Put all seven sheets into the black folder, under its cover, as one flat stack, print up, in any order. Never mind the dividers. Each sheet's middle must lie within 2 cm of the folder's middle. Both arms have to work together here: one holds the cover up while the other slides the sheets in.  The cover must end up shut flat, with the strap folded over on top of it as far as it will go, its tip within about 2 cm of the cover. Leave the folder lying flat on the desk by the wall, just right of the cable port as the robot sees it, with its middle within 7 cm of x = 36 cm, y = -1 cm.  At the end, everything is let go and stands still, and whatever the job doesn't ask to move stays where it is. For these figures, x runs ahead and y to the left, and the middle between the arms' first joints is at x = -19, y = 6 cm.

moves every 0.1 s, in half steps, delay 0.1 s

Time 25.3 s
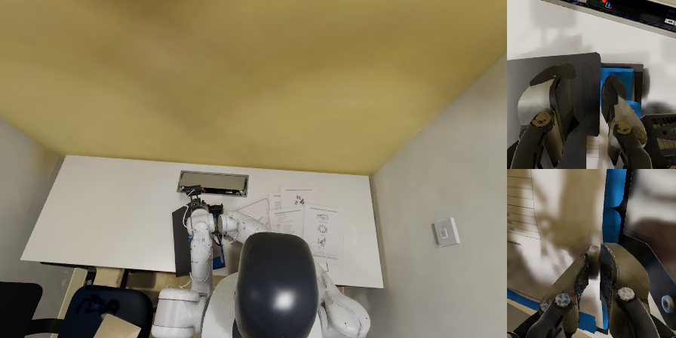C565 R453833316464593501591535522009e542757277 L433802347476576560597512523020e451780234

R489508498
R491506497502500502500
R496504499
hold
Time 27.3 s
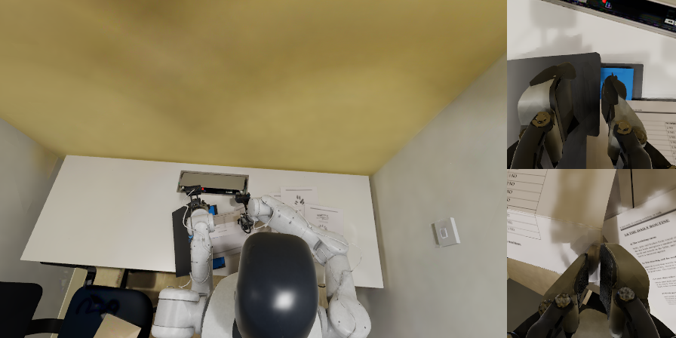C565 R491811323463593491591538518009e579752285 L433802347476576560597512523020e451780234

R595434525501500506500
R597436525501502506500
R597436523
R557460515e548464496
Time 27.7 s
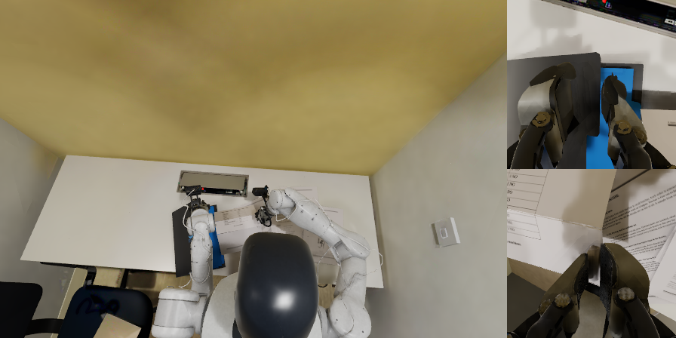C565 R508800327460591491589541519009e592747284 L433802347476576560597512523020e451780234

R517484507e519478503
hold
hold
hold
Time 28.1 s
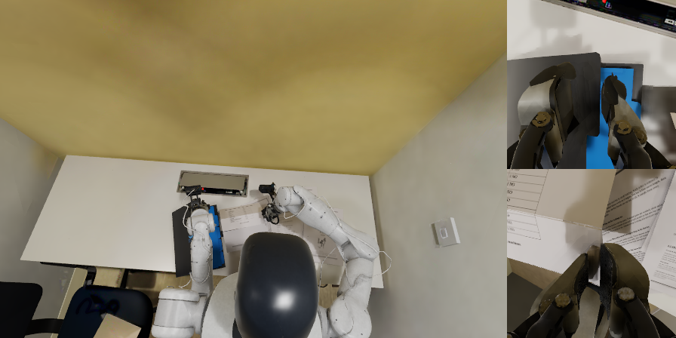C565 R513797328460591492589541518009e596744284 L433802347476576560597512523020e451780234

hold
R473512494500500498500
R448528490501500494500
R433536484501498492500
R458524488
R460522488499500496500e468494515
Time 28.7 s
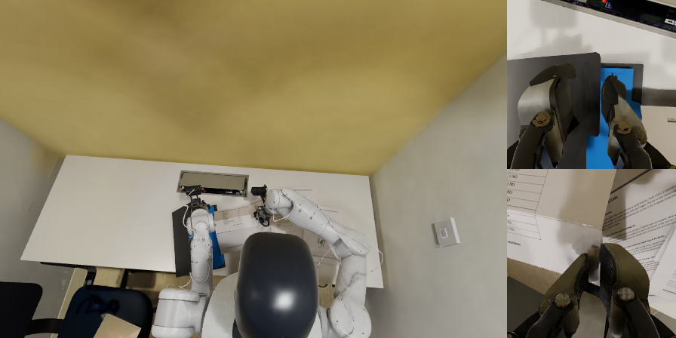C565 R504801326463593492591537519009e590745286 L433802347476576560597512523020e451780234

R450530492501502492500e456494519
R437534486502498489500
R458522490
R460522488501500496500
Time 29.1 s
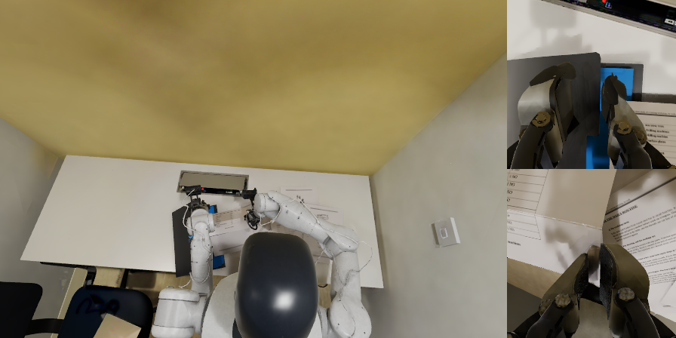C565 R493807324468594493592533520008e580745289 L433802347476576560597512523020e451780234

R450532490501502494500
R432536482501498494500
R458524488
R460524490499500496500
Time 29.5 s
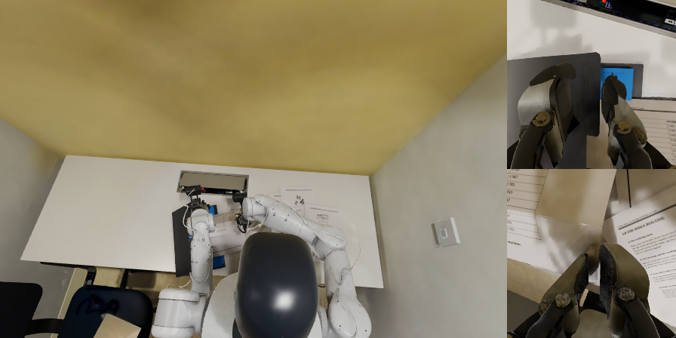C565 R483812322471596494593529520008e569747289 L433802347476576560597512523020e451780234

R450532492501502496500
R434536482501500496500
R457524487
R460524488500500502500
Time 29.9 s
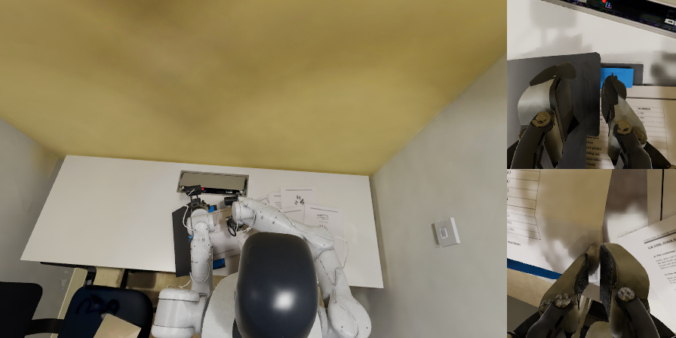C565 R473818320474596495594527520008e559749288 L433802347476576560597512523020e451780234

R450532490501500506500
R438536481499500506500
R443538485501500506500
R449538488503500508500
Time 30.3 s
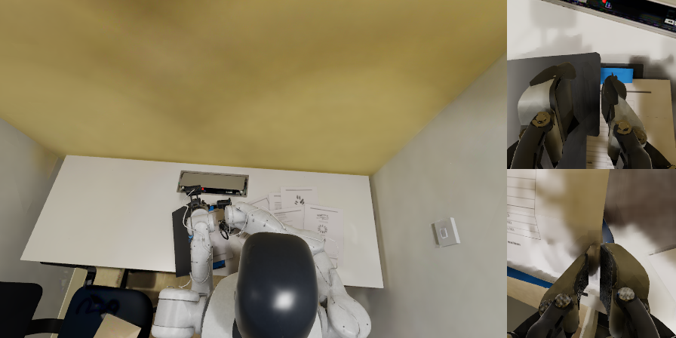C565 R464823319470595496593530520008e552751285 L433802347476576560597512523020e451780234

R459534486503500506500
R474522490
R479518493503500504500
R481520495
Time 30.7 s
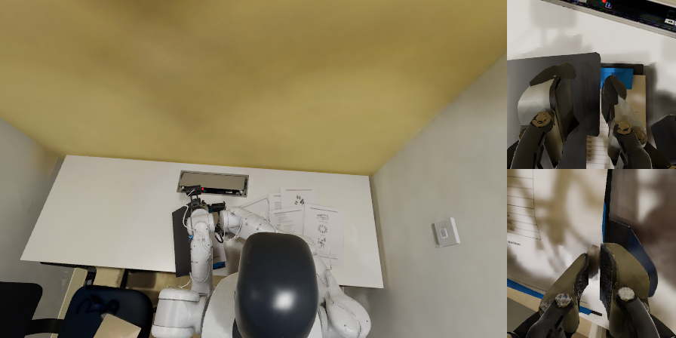C565 R456829317466594499592533521008e545754281 L433802347476576560597512523020e451780234

R482520491503500504500
R485514494
R489514494
R489510496502500502500
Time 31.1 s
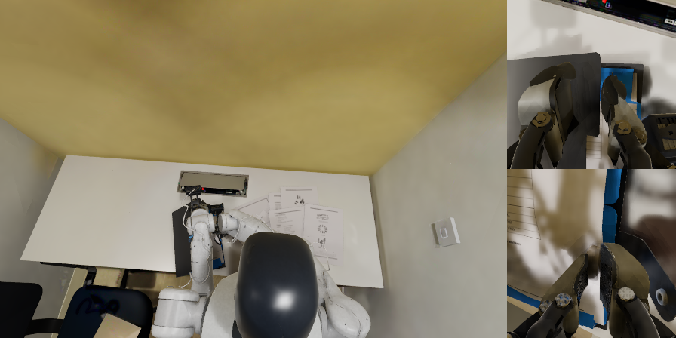C565 R454832316465594500591534522008e543755279 L433802347476576560597512523020e451780234

R489510498
R489510496
R489510496502500502500
R493508497
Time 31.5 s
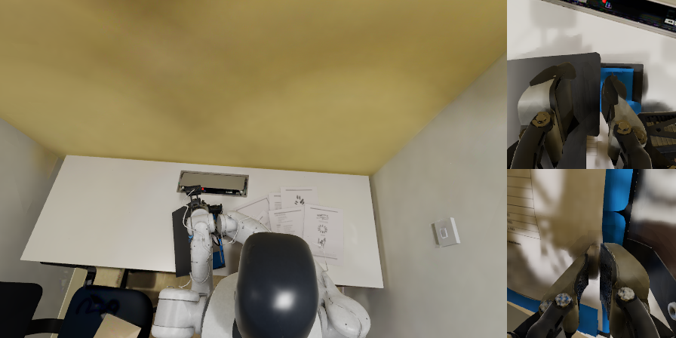C565 R451834316464593502591535522008e541756278 L433802347476576560597512523020e451780234

R497504496
hold
hold
hold
R498500498500500500509
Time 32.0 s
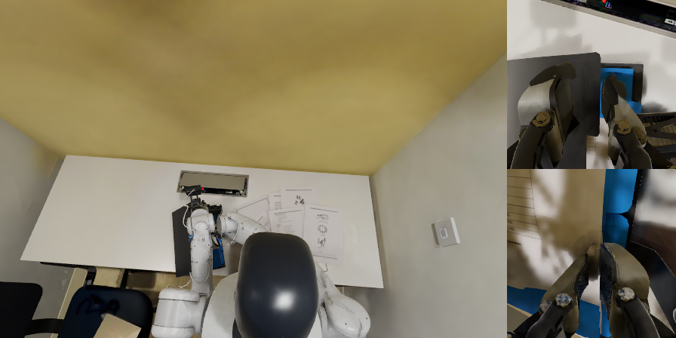C565 R451835316463593502591535522008e541756278 L433802347476576560597512523020e451780234

R498500498500500500509
R500500498500500500506
hold
hold
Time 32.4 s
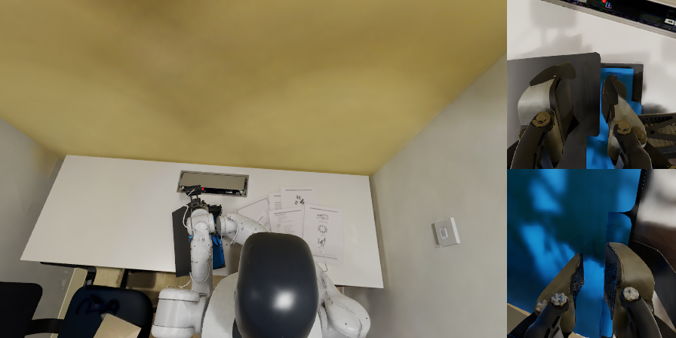C565 R451835315463593502591535523016e540756278 L433802347476576560597512523020e451780234

hold
R502502502500500500515
R500500502500500500515
R500500500500500500509
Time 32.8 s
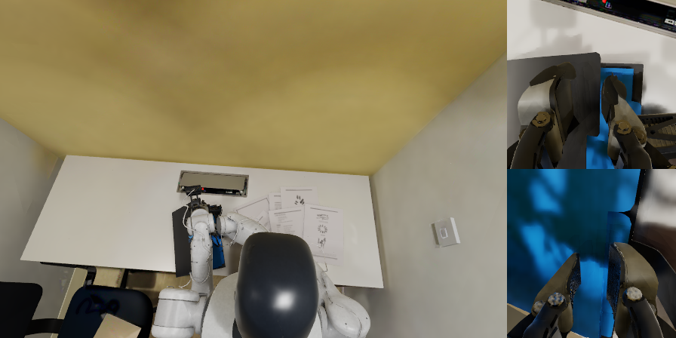C565 R451835315463593502591535523025e541756278 L433802347476576560597512523020e451780234

hold
hold
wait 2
R521460505496500515500
R542420510493498532500
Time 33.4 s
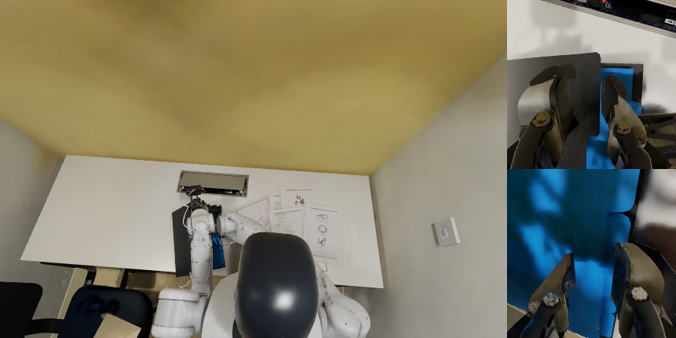C565 R451833315461592502590537523030e543756278 L433802347476576560597512523020e451780234

R562430523494498523500
R564456522495500509500
R560466521495500505500
R541478514
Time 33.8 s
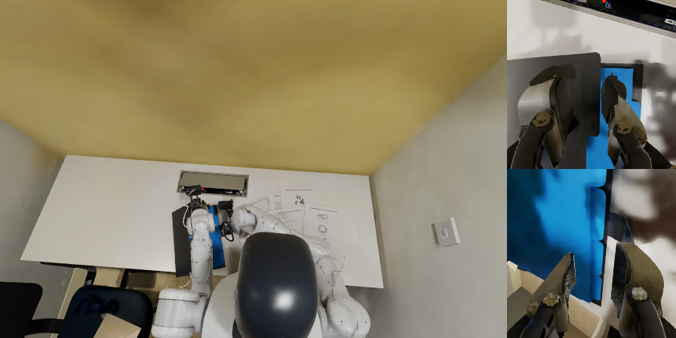C565 R464821319450586496584550521030e563759281 L433802347476576560597512523020e451780234

R545484513498500502500
R556482507494498503500
R572482519494500503500
R545486513e535504492
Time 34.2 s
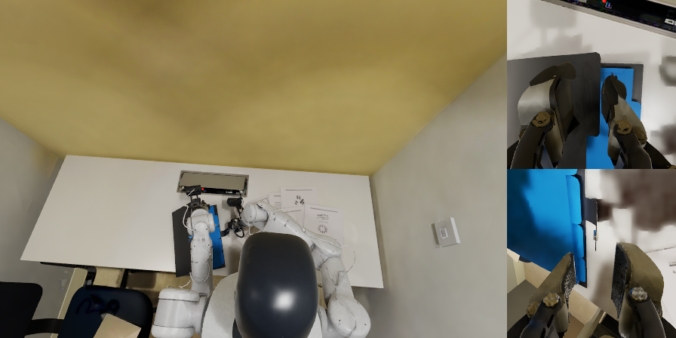C565 R475818321448585494583552520030e572758282 L433802347476576560597512523020e451780234

R545492505498502502500e536510486
R558494495498504502500
R577498502498506498500
R546498499
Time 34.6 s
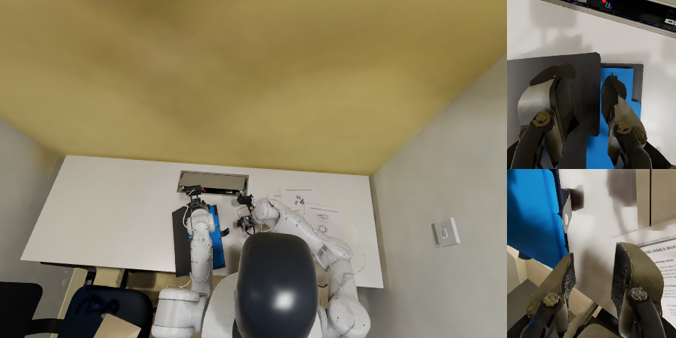C565 R485817322448585495584552518030e581759279 L433802347476576560597512523020e451780234

R546500497500504500500
R559500491
R576504494498506498500
R546502495
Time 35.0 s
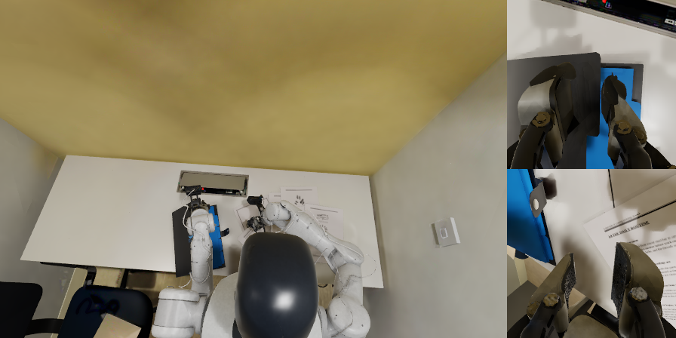C565 R497817322448586496584551516030e590759276 L433802347476576560597512523020e451780234

R546502495498504500500e530506475
R559500491e541506467
R576504494500506498500
R548502496
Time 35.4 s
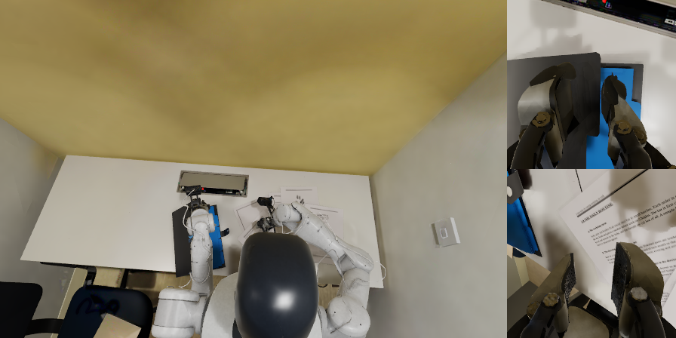C565 R509818321449586497585551513030e599759271 L433802347476576560597512523020e451780234

R546502495498504500500
R558500493
R576504494498506498500
R548502494
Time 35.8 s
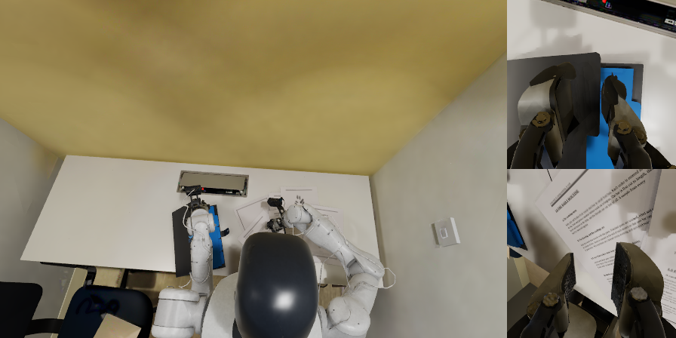C565 R520818320449586498586551510030e606757266 L433802347476576560597512523020e451780234

R546502495
R558500493500502500500
R576502494500506498500
R548502494
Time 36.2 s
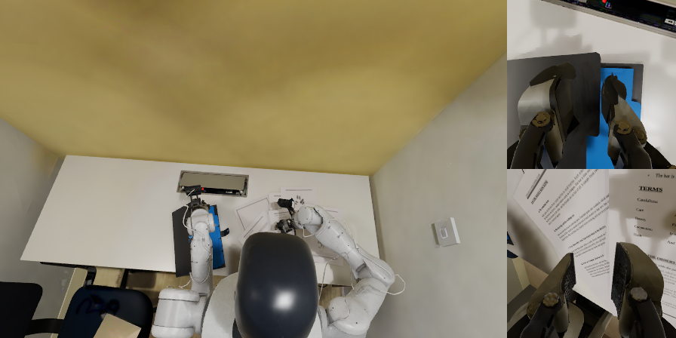C565 R532819319450587499586550508030e613755261 L433802347476576560597512523020e451780234

R548502494498504500500e520498473
R560502493498504500500e523496466
R576504494498506498500
R548502494
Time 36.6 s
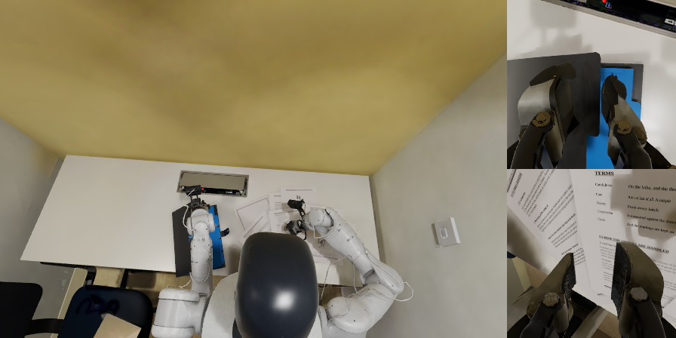C565 R544819318450587500587550505030e619753255 L433802347476576560597512523020e451780234

R546502495500504500500
R560502493500504500500
R576504496498506498500
R548502498
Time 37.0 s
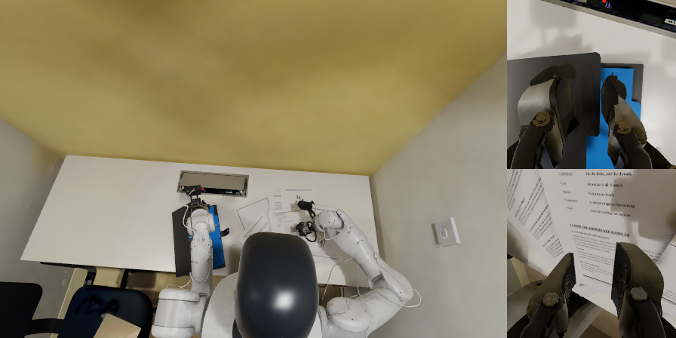C565 R555820317451587501587549503030e623750250 L433802347476576560597512523020e451780234

R550502496498504498500
R560502493500504500500
R578504494500506498500
R550504496
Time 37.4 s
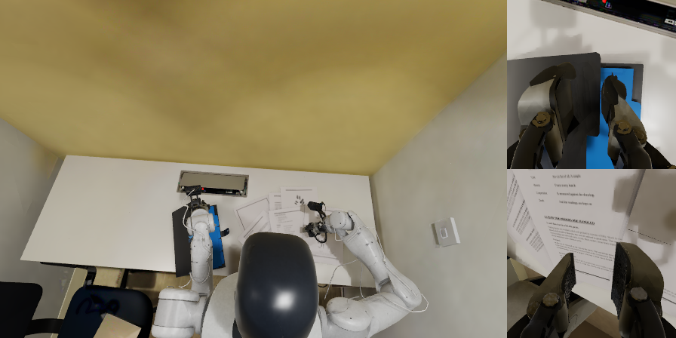C565 R569820316451587502587549500030e627746245 L433802347476576560597512523020e451780234

R550502496498504500500
R560502493498504500500
R578504494498508498500
R548502496
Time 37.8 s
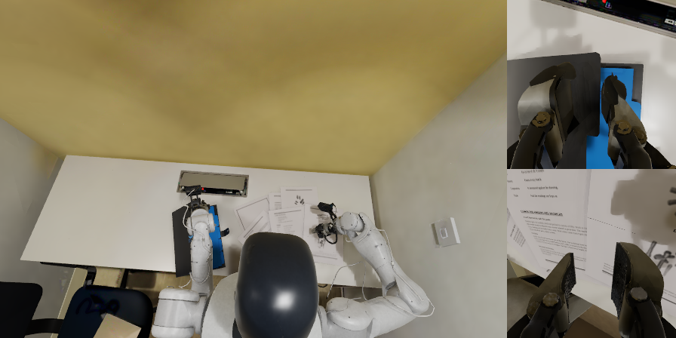C565 R580821316452587503587549497030e630742242 L433802347476576560597512523020e451780234

R550502496498504498500
R560502495500504500500
R578504494500506498500
R550502496
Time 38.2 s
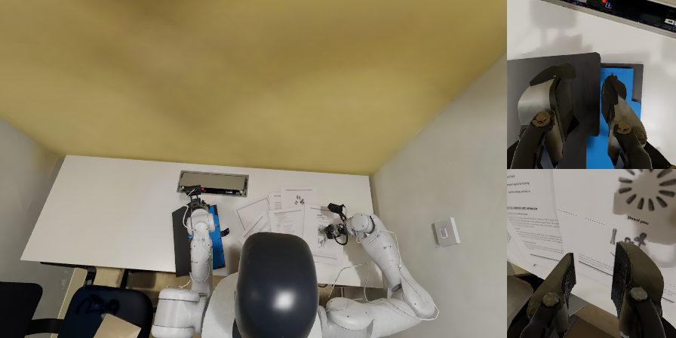C565 R590821315452588504588548495030e632740240 L433802347476576560597512523020e451780234

R548502496498504498500
R560502495498504500500
R574502494498508498500
R550500498
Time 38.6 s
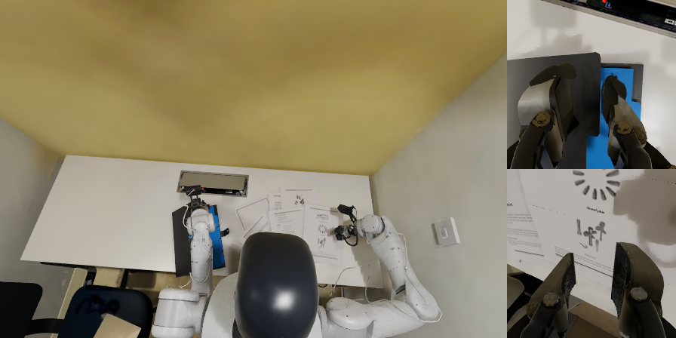C565 R604822314453588505588547491030e633737238 L433802347476576560597512523020e451780234

R538500498
R536500498500502502500
R534500499
R530500499500504500500
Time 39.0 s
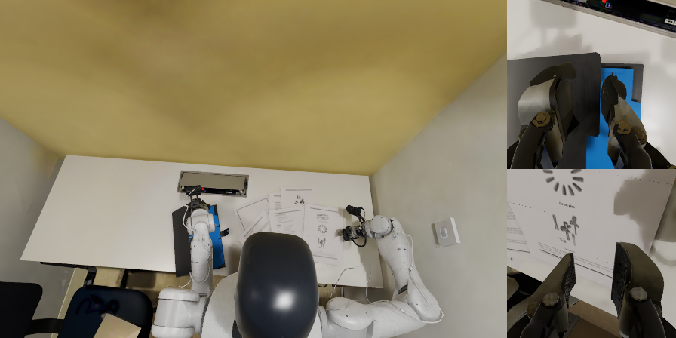C565 R610822313453588505588547490030e633737238 L433802347476576560597512523020e451780234

R522498499
R518498499
R514498500
R514498502
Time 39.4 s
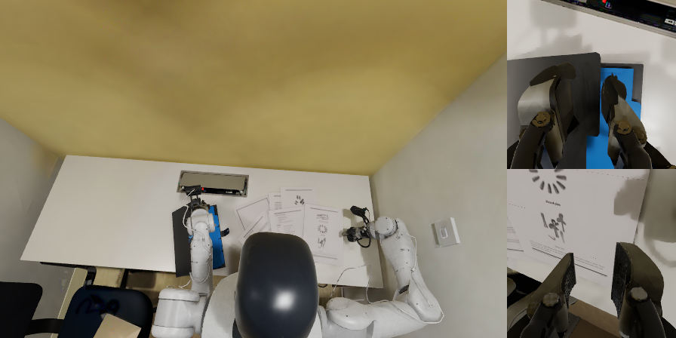C565 R615822313454588506588547489030e633736238 L433802347476576560597512523020e451780234

R512498502
R511498502500502500500
R508500501
R506498501
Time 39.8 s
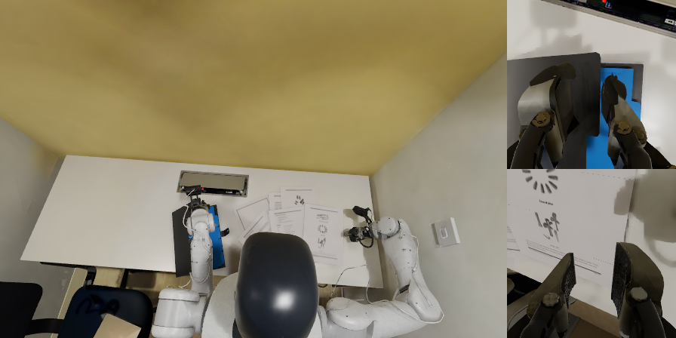C565 R617823313454589506588546488030e633736238 L433802347476576560597512523020e451780234

hold
hold
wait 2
R495528505
R491558509500502502500
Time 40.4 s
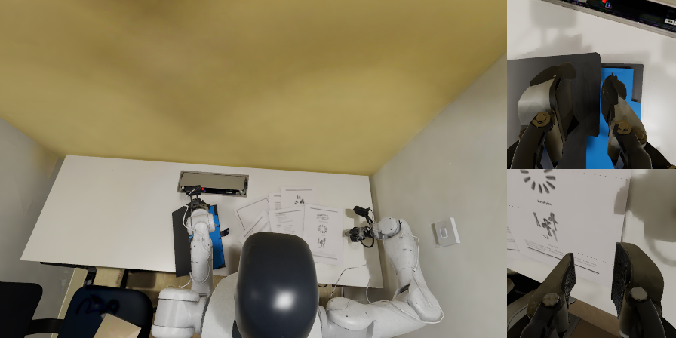C565 R618823313454589506588546488030e633737238 L433802347476576560597512523020e451780234

R489570510
R494556503
R496542501
R500528500
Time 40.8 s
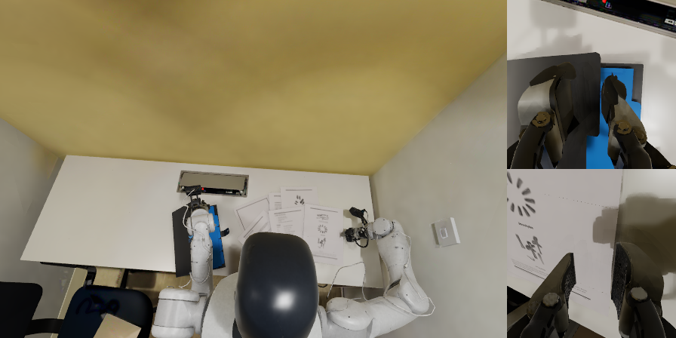C565 R617835315453588507587547488030e629743243 L433802347476576560597512523020e451780234

R500520498
R500516498500502500492
R498514500500502500492
R498512498500500500483
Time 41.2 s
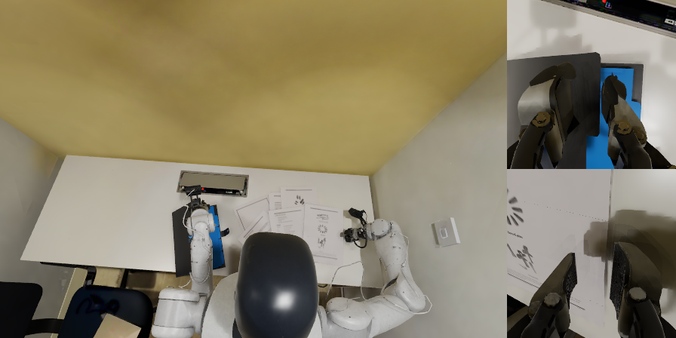C565 R617838315453588507587547487023e628745244 L433802347476576560597512523020e451780234

R498510498500500500487
R497508496498500500489
R499506496498500498494
R500504498
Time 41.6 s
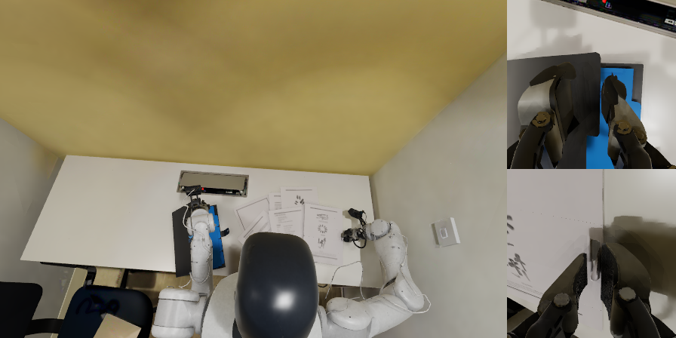C565 R616839315453588507587548486010e628746244 L433802347476576560597512523020e451780234

R500504498
R499504496
R499490496
R499478496
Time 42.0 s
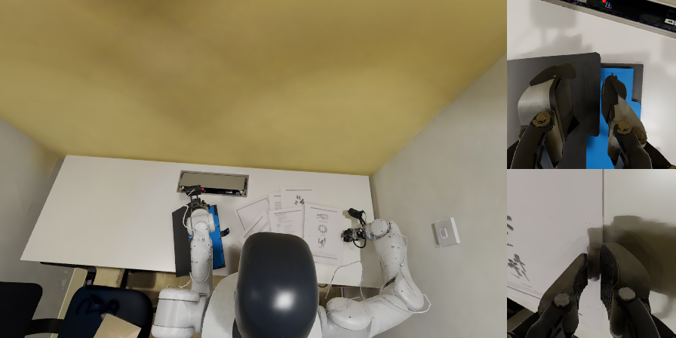C565 R616839315454588507587547486010e629744243 L433802347476576560597512523020e451780234

R500440500
R500408502
R503392504
R503390504
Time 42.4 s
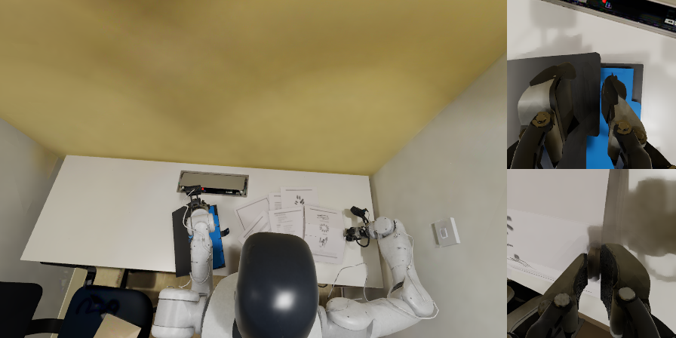C565 R616826314453588506587547486010e632739240 L433802347476576560597512523020e451780234

R501390504
R501392506
R501434504
R501476504
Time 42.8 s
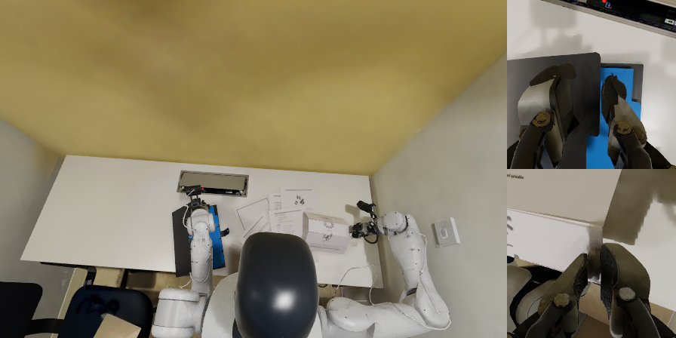C565 R616806314454588506587547486010e635730236 L433802347476576560597512523020e451780234

hold
hold
hold
R470498505501496504508
R440500507501494506500
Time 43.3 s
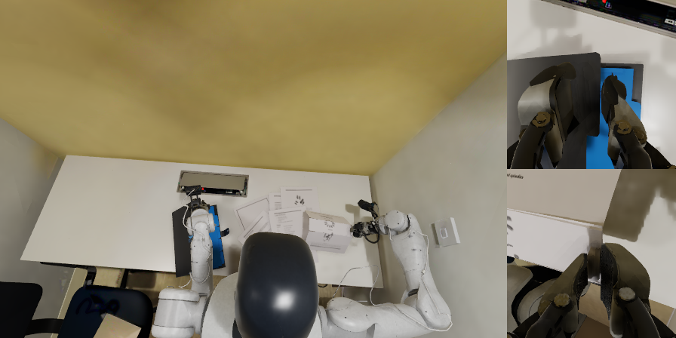C565 R616805315453588506587547487010e636730235 L433802347476576560597512523020e451780234

R423500510501492506500
R452502506501494504500
R453502508501494504500
R441500509501494504500
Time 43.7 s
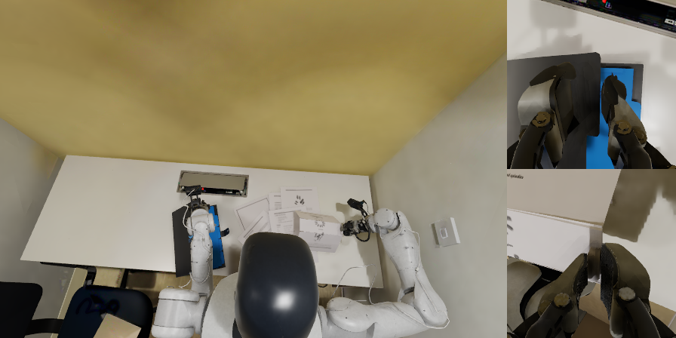C565 R604805316450587504586550490010e635732237 L433802347476576560597512523020e451780234

R423500510503492506500
R455500507503496504500
R454502505501494504500
R440502507501494504500
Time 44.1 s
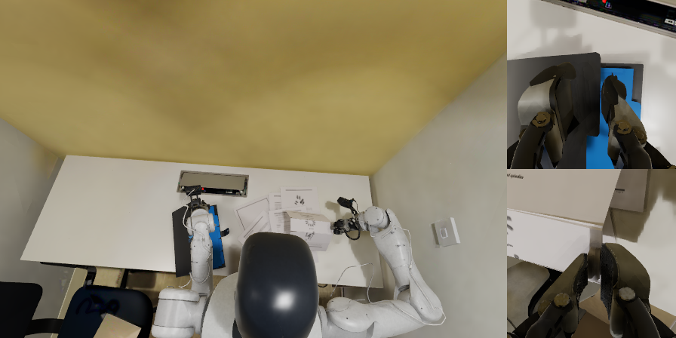C565 R593805317447585503585553494010e633735239 L433802347476576560597512523020e451780234

R423500510501492506500
R455500507501496504500
R455500507501496504500
R441500509501494504500e490508524
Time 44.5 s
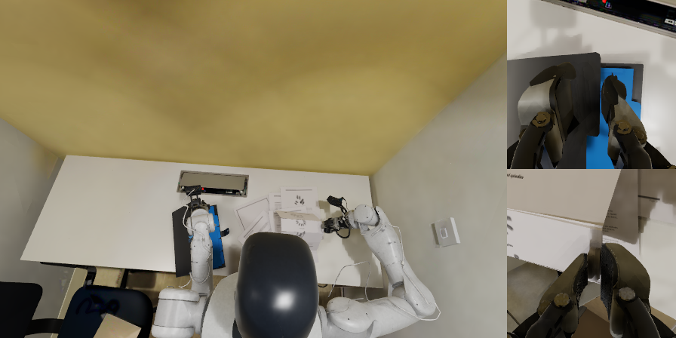C565 R581805319445583501583555496010e631739243 L433802347476576560597512523020e451780234

R423500510501490506500e487512530
R455498507503494504500
R455498507502496502500
R441500509500496502500
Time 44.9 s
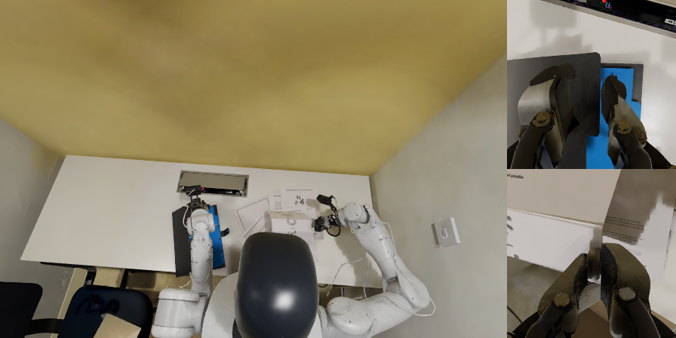C565 R570805320443582499582557500010e629741247 L433802347476576560597512523020e451780234

R423498510500492502500
R453498508502494502500
R453498508502494500500
R441500509501494496500
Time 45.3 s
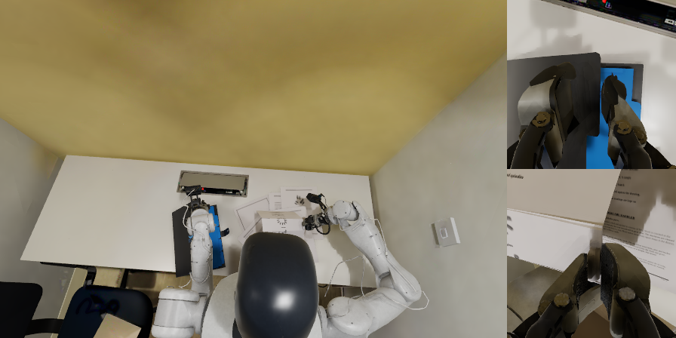C565 R559805322442581497581558503010e626744252 L433802347476576560597512523020e451780234

R422498508501492496500
R452496506502494498500
R455496507502494500500
R443498511501494496500e476500538
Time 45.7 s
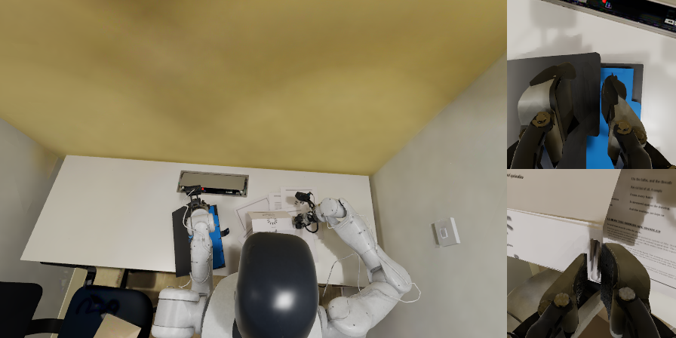C565 R548805323444583495583556507010e621747258 L433802347476576560597512523020e451780234

R424498508501492496500e465502548
R455496507
R455498509502496498500
R443500511501494496500
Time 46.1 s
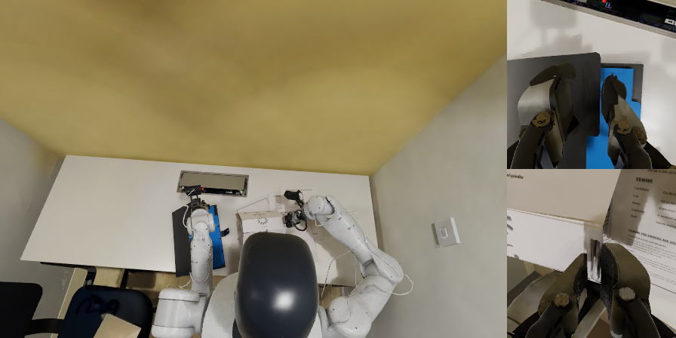C565 R536805324446584494584554510010e616748265 L433802347476576560597512523020e451780234

R423496510502492498500
R455498507
R457500507500494498500
R443502509499494494500e460492541
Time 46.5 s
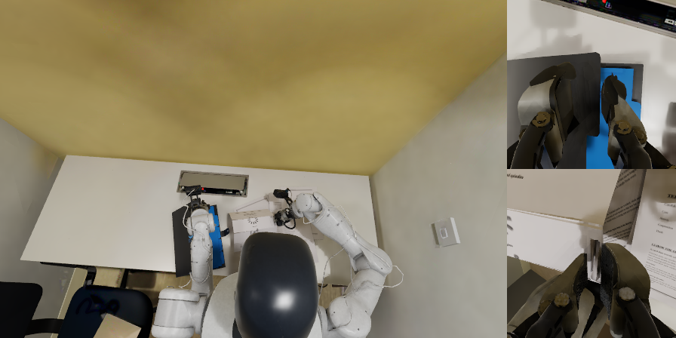C565 R525805326448585492584552513010e608749272 L433802347476576560597512523020e451780234

R424498508501492496500e449490547
R455496507
R458504501503498493500
R445510497502500488500
